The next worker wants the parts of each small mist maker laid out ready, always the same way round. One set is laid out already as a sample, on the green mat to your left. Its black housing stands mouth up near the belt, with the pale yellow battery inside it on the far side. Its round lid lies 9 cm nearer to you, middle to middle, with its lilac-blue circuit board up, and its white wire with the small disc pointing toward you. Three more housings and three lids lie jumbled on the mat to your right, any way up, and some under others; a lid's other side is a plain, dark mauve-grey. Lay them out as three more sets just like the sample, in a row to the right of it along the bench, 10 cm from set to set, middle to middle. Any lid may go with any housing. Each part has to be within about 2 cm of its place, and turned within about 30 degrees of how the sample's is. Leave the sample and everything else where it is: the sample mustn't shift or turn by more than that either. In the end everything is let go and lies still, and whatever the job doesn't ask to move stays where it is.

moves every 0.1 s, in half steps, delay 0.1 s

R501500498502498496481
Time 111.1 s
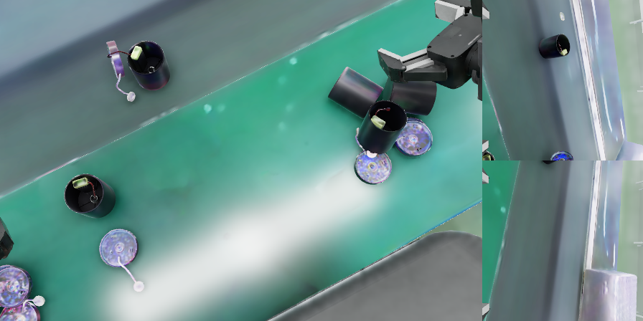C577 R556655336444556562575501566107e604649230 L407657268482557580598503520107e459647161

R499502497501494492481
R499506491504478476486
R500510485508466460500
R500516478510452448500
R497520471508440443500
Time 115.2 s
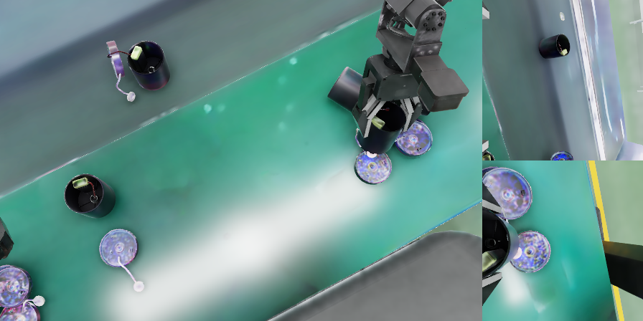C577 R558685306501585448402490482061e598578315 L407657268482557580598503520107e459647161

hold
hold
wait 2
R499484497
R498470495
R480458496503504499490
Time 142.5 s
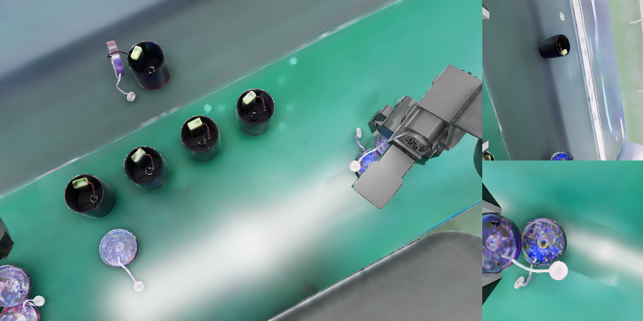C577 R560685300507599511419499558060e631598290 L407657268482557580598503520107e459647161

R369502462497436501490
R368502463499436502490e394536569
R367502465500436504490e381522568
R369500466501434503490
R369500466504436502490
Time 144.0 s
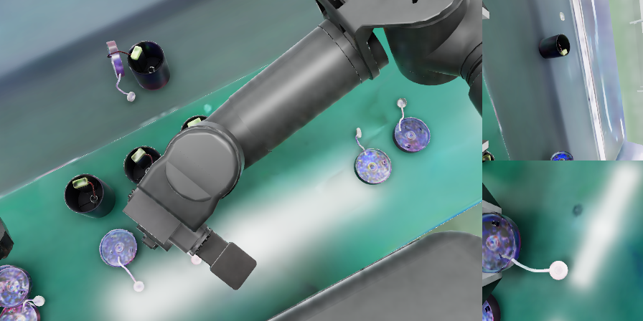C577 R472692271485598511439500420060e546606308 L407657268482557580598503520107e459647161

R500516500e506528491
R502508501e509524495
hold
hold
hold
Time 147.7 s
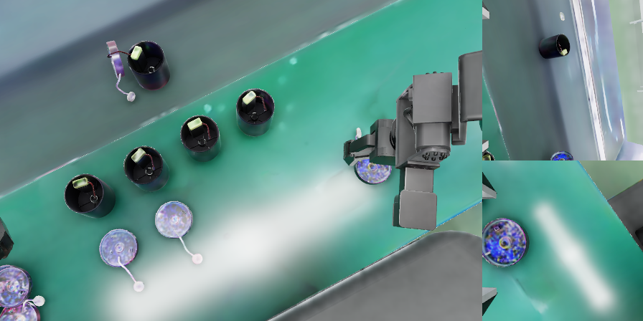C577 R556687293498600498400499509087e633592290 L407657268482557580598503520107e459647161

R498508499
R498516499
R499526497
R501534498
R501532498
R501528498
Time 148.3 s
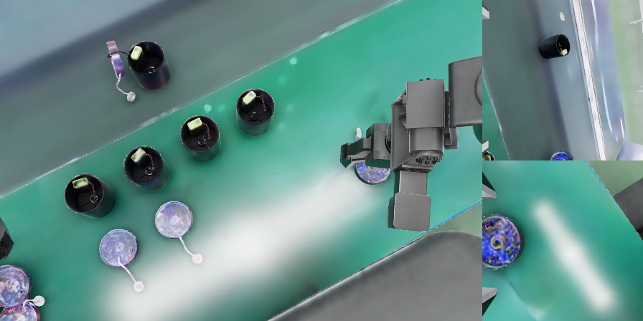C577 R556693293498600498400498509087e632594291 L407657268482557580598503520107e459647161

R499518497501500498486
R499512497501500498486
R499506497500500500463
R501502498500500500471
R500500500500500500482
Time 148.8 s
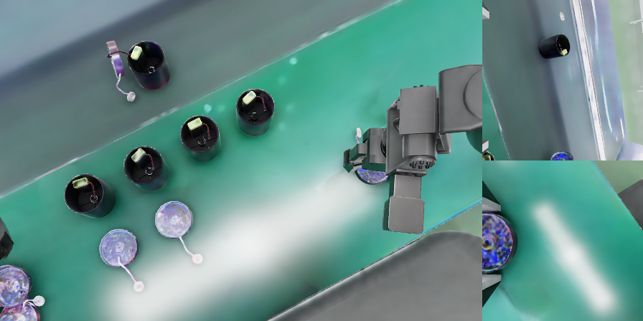C577 R556697293499600498400499509063e630596292 L407657268482557580598503520107e459647161

R500500500500500500488
R500500500500500500488
R500500500500500500488
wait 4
R500486500
R500472500
R493458501500494500490
R488452502501488503490
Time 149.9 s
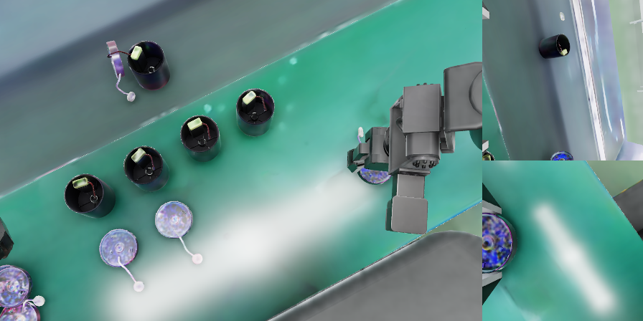C577 R556693292500600498400500508060e630595292 L407657268482557580598503520107e459647161

R471468501501464503490
R462486498502442501490
R448494500503426503490
R442496498503418503490
R439496501504416502490
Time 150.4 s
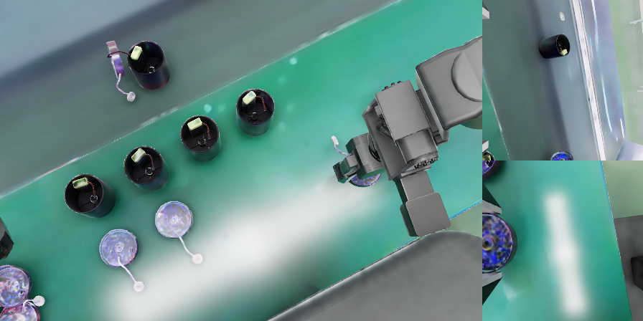C577 R548688290499600497408498461060e623595299 L407657268482557580598503520107e459647161

R438496498504416502490
R438496498503414503490e390486563
R439498497503414503490e382478556
R444496501504414500490
R441496497503414499490
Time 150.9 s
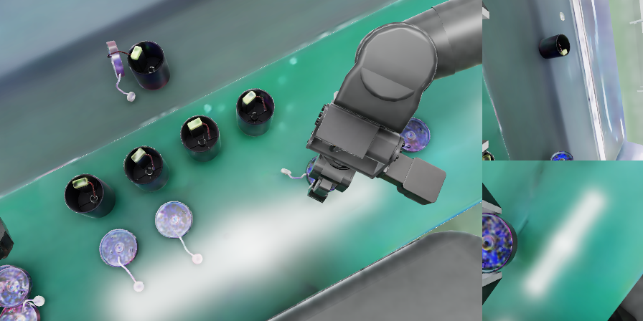C577 R533688288499600498464498407060e597595313 L407657268482557580598503520107e459647161

R439496497504416502490
R438496494503416503490
R439496490502414501490
R439494490502414501490e403462499
R441492487502414501490e410434498
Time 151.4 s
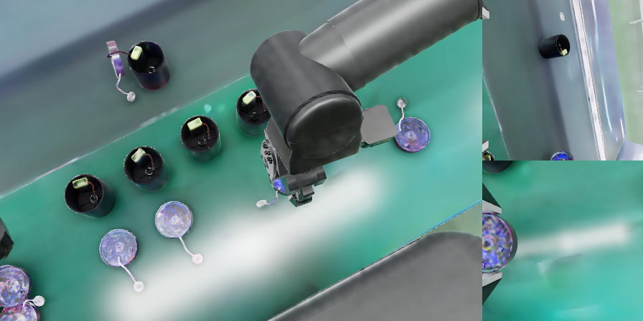C577 R518688287499600499541499409060e570592317 L407657268482557580598503520107e459647161

R447494493504414500490
R449496492503414499490
R453496494503414499490
R455500499504416500490
R457504500505418498490
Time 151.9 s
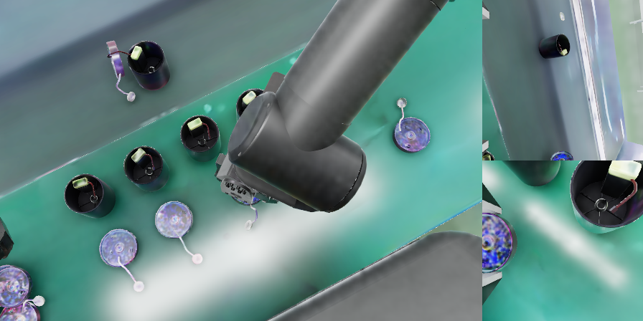C577 R502687283498600498594501467060e551575314 L407657268482557580598503520107e459647161

R466518503503438497490
R474528505503456499490e481520494
R488534504503476499490e501542507
R500536496
R502526496
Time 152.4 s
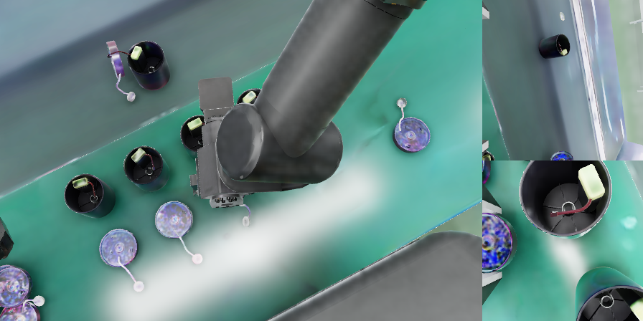C577 R495693283500600500599500510060e543574311 L407657268482557580598503520107e459647161

R501516498
R499508497e512522507
Re512518507
hold
hold
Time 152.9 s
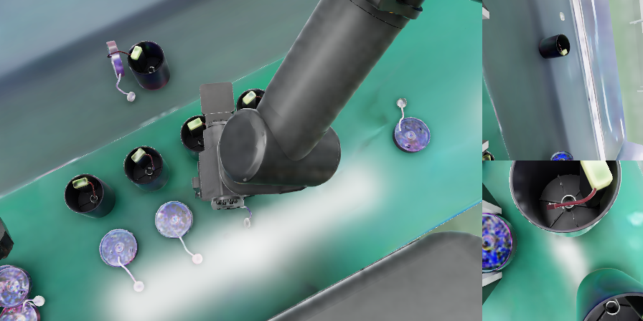C577 R495696283500600500599500510060e544578311 L407657268482557580598503520107e459647161

hold
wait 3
R500500500500500500519
R500500500500500500519
R500484500500500500514
R500470500
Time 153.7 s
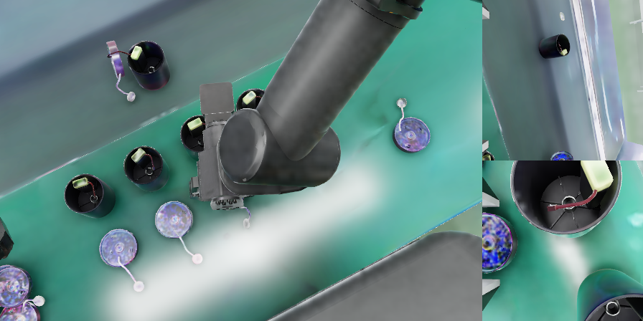C577 R495696282500600500599500510075e545578312 L407657268482557580598503520107e459647161

R508456507500500500511e529474509
R521452511500502500511e540468514
R560464522501504503507
R593478531502506501500
R624486540501510498500
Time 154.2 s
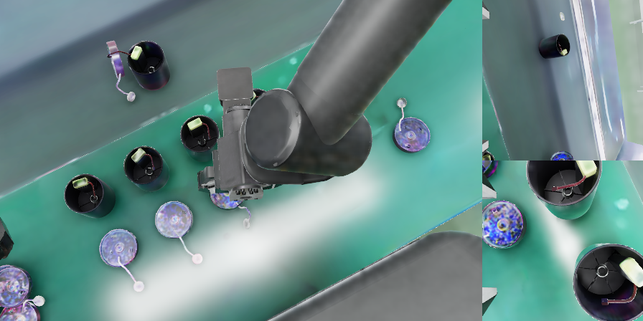C577 R504687285499600499600501508087e554570314 L407657268482557580598503520107e459647161

R633484544502510501500e581426498
R640484544501510498500e571412486
R642480549502508496500
R640482549503510499500
R641482547503512499500e551422465
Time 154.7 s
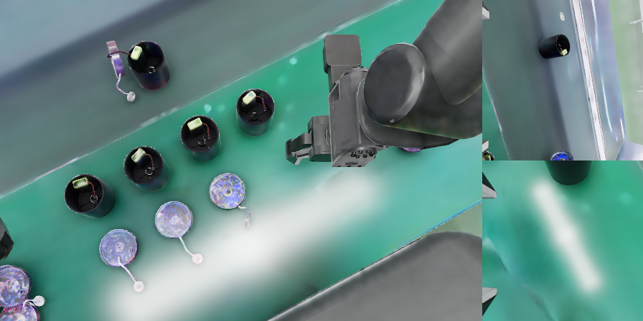C577 R537683295499600500600501501087e576554313 L407657268482557580598503520107e459647161

R640484544501512498500e521420459
R641482551504510495500
R617502541503510497500
R590518533501508498500e483498500
R552528517e451514515
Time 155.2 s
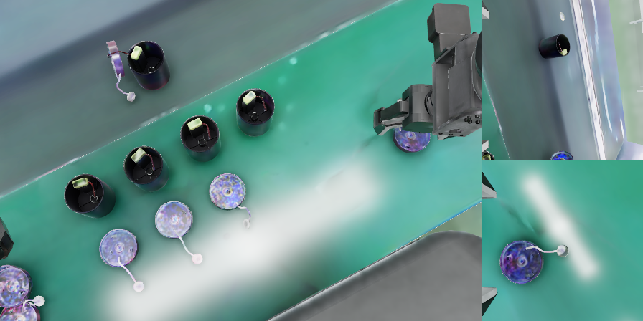C577 R568682305498600500600502492087e585542307 L407657268482557580598503520107e459647161

R529534509
R511528500
R503518499e453516509
R499508502e455506505
R506502502
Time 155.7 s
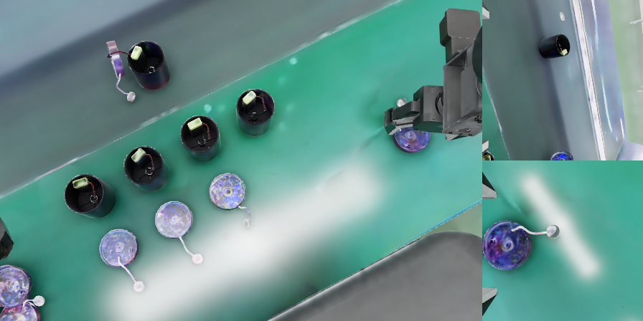C577 R573688306498600500600502491087e577546310 L407657268482557580598503520107e459647161

hold
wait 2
R502508501
R502516501503502499500
R501526503e463528511
R499532497e455536514
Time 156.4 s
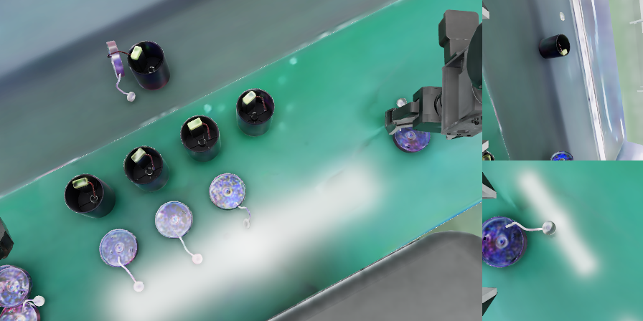C577 R573690307499600501600501490087e574549311 L407657268482557580598503520107e459647161

R502532501
R500528500
R497520501500498500486
R498512499500500500486e483514504
R499506502502500501463e485508500
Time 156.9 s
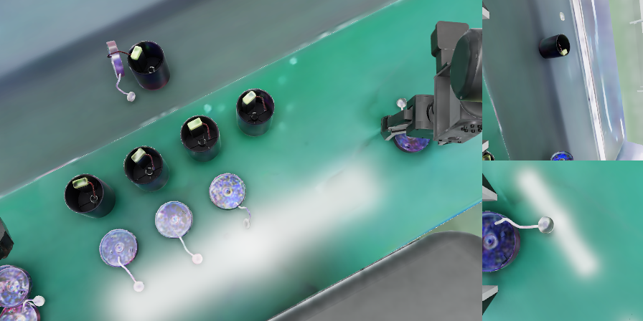C577 R573696307500600501600501491080e568555313 L407657268482557580598503520107e459647161

R501502503500498500471
R502500501500500500482
R499500502500500500488
R499500502500500500488
R499500502500500500488
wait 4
R500486500
R500470500
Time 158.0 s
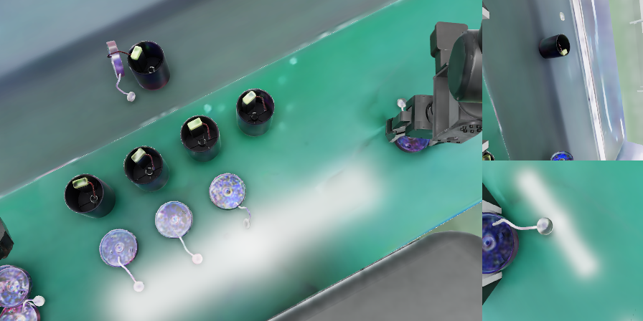C577 R573696307499600501600501491060e567555313 L407657268482557580598503520107e459647161

R496458500500506500490
R491454501502514501490
R471470497502538501490
R454488490499560502490
R434496486500572504490
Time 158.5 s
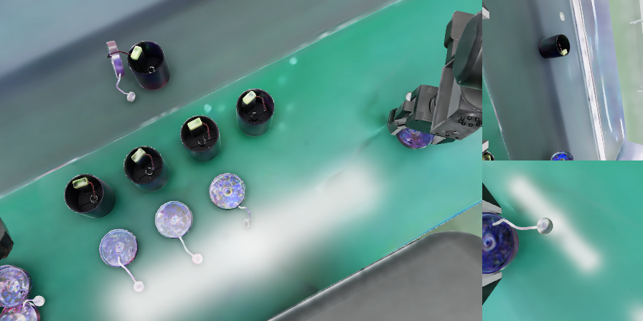C577 R571688306501600501595500469060e570548310 L407657268482557580598503520107e459647161

R430496487500580504490e556522510
R425498482498582506490e546534514
R425500482498584506490
R424500486500582504490
R425500487501582503490
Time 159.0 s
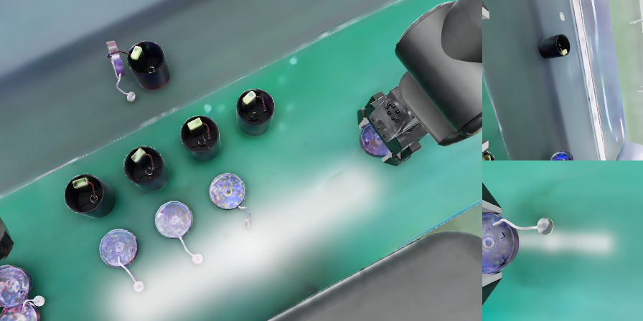C577 R554688302500600501545501411060e580554313 L407657268482557580598503520107e459647161

R429500488499584502490
R431502489499584502490
R431502489501584503490
R434502488501584503490
R436502487499584502490
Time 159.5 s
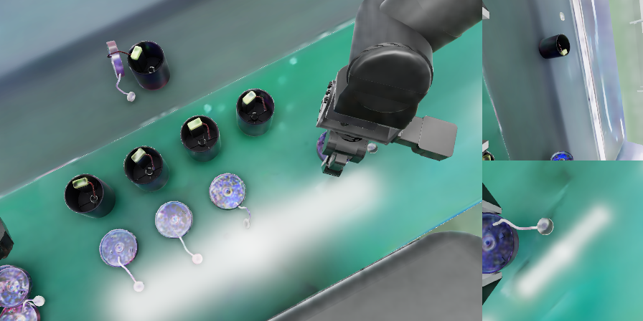C577 R537687299500600501466501406060e578563316 L407657268482557580598503520107e459647161

R439502486497584501490
R439504486497582501490
R440504484500582500490
R453518483500564500490
R464530481497546501490
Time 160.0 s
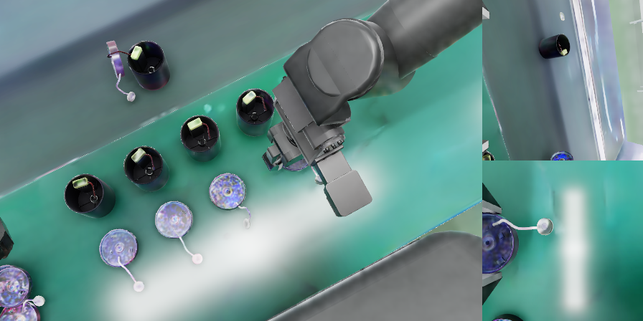C577 R521688297500600502410501456060e578572318 L407657268482557580598503520107e459647161

R482536486497524501490
R493536491498506499490
R502526496
R501518498
R501508498
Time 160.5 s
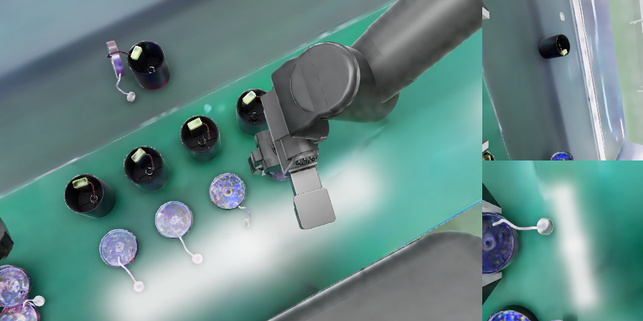C577 R517695295500600501404500471060e575580318 L407657268482557580598503520107e459647161

R503504497
hold
hold
hold
hold
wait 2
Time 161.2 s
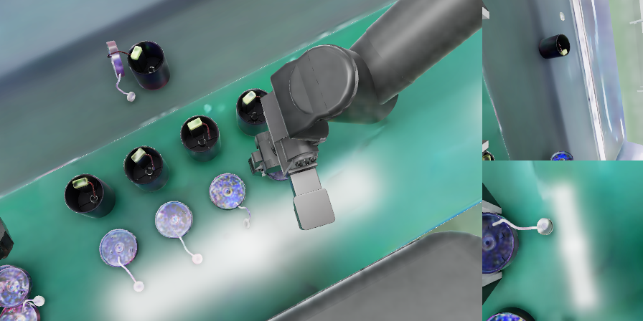C577 R517696295500600501404500471060e575581318 L407657268482557580598503520107e459647161

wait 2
R500500500500500500519
R499498502500500500519
R500482500500500500514
R500466500
R499444508498506504500
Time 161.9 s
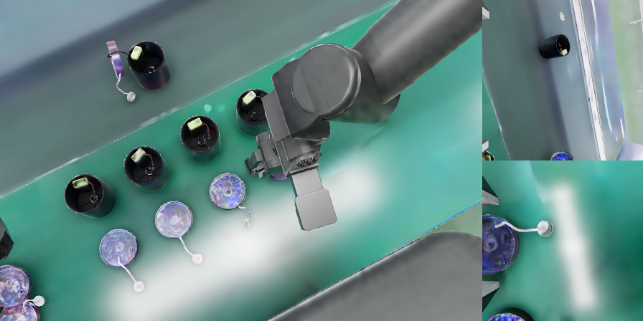C577 R518694294501600500404501471077e577580318 L407657268482557580598503520107e459647161

R501428513500510506500
R510422539496528516500
R521422560490546524500
R533416583482562527500
R537410591476572531500
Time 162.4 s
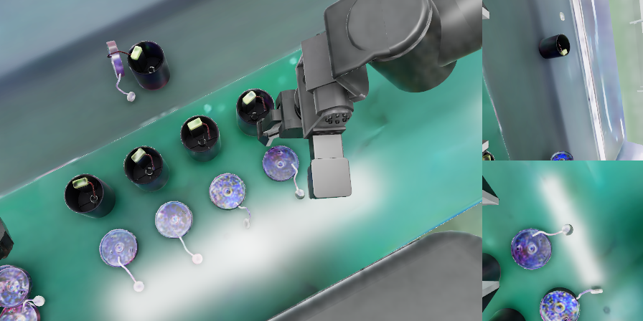C577 R522677303488599494401488498077e597572314 L407657268482557580598503520107e459647161

R532418591477566530500
R530428579478554523500
R517454552486534514500
R507474531494518509500
R503488510498506504500
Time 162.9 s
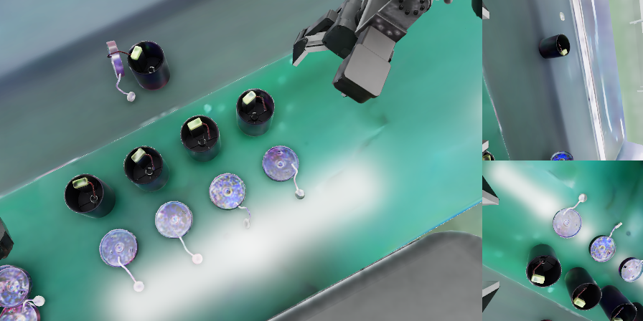C577 R529661319465593487415474546077e622574301 L407657268482557580598503520107e459647161

R500494506
R498496504
R499496502
R497496501
R497496501
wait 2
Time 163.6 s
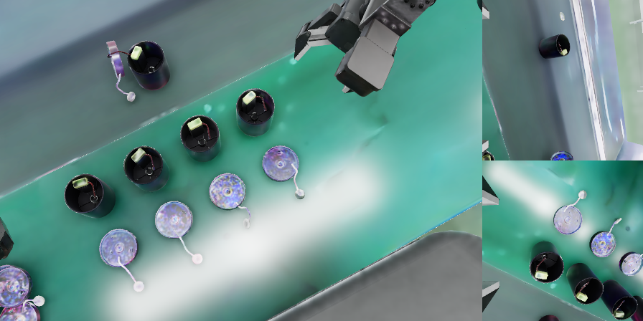C577 R529660320464592488416473547077e623574301 L407657268482557580598503520107e459647161

hold
hold
hold
hold
hold
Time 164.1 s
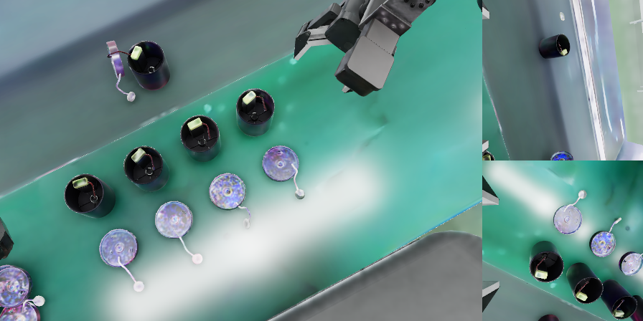C577 R529660320464592488416473547077e623574301 L407657268482557580598503520107e459647161

hold
hold
hold
hold
hold
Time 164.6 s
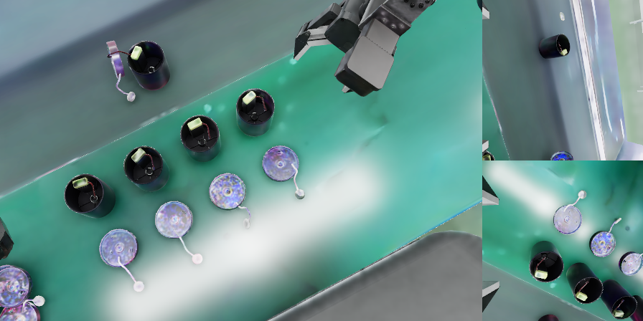C577 R529660320464592488416473547077e623574301 L407657268482557580598503520107e459647161

done
